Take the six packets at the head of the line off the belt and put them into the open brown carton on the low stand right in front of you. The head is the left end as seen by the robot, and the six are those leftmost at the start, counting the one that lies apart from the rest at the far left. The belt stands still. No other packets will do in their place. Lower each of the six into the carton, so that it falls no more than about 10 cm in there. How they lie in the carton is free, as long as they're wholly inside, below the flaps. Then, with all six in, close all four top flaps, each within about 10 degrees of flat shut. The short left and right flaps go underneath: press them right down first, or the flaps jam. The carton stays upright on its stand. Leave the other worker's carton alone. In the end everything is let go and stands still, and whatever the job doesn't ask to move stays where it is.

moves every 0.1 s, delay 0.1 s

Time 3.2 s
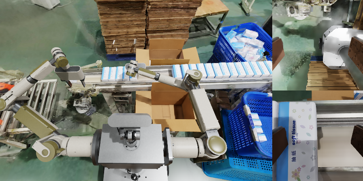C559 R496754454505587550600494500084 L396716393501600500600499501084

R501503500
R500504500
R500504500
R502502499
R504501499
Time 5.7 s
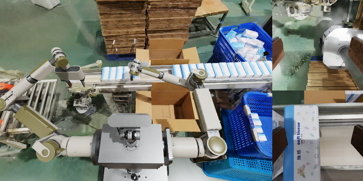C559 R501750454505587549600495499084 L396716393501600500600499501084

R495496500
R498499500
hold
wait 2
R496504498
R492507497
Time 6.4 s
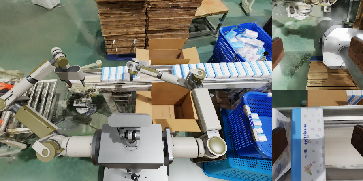C559 R499749454505587550600495500084 L396716393501600500600499501084

R490509496
R491508496
R495510497
R499513499
R501515500
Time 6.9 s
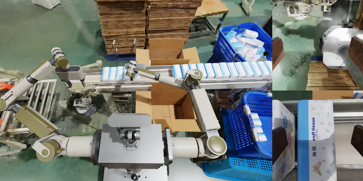C559 R495753453505587550600494500084 L396716393501600500600499501084

R501515500
R500509499
R501508499
R501512500
R501514500
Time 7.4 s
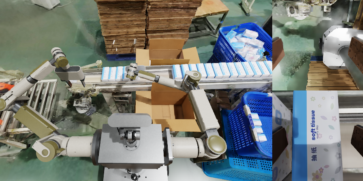C559 R495759453505587550600494500084 L396716393501600500600499501084

R501515500
R501509500
R500502500500500500460
R500500500500500500460
R500500500500500500479
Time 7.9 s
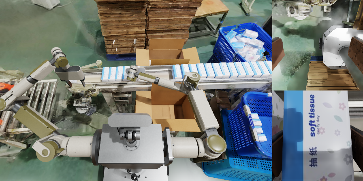C559 R495764452505587549600494500059 L396716393501600500600499501084

R500500500500500500487
R500500500500500500487
R500500500500500500487
R500494500
R499488500
R499486501
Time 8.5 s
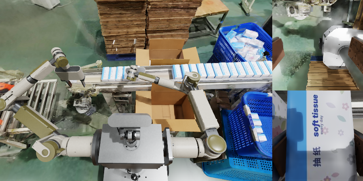C559 R495763452505587549600495500055 L396716393501600500600499501084

R499485500
R499485500
R499486501
R499486500
R499485500
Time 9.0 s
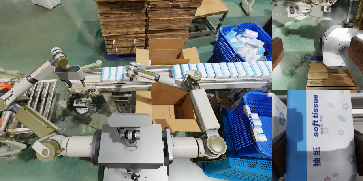C559 R495756452505587549600495500055 L396716393501600500600499501084

R499485501
R499485500
R499485500
R499486501
R499493500
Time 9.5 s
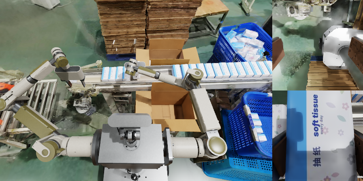C559 R495748452505587549600495500055 L396716393501600500600499501084

R499498500
hold
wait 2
R501498495
R505491481496498500490
R510484464492495500490
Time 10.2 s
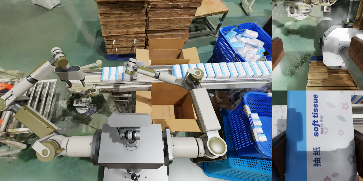C559 R495746450504588548600495501055 L396716393501600500600499501084

R518478449489493500490
R526475434487492499490
R534474427487491497490
R538477425488491495490
R539482430489492494490
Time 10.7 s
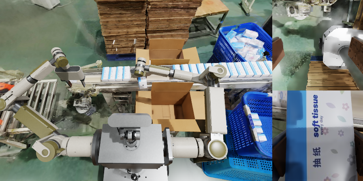C559 R507735416502596527598494517055 L396716393501600500600499501084

R534487445492494495490
R522492468495497497490
R508496489
R501499498
hold
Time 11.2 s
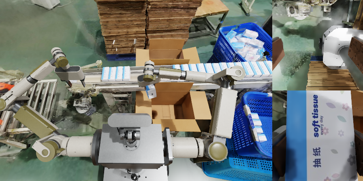C559 R518731396506599516596490525055 L396716393501600500600499501084

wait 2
R506506502499501501490
R523524505494504502490
R545547506488508504490
R563567501484512505490
R575580490482514503490
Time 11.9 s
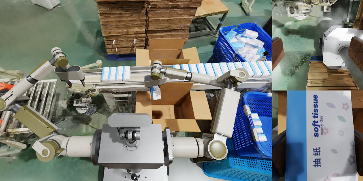C559 R532744397503600505598497518055 L396716393501600500600499501084

R580585477481515502490
R575579467482514501490
R562562465486511500490
R539538474491507499490
R516515489496503499490
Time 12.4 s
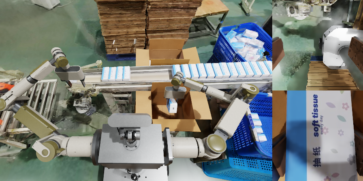C559 R567781384498597476600501495055 L396716393501600500600499501084

R503503497
hold
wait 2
R501508504501501501490
R503528514504501501490
R509553523507502501490
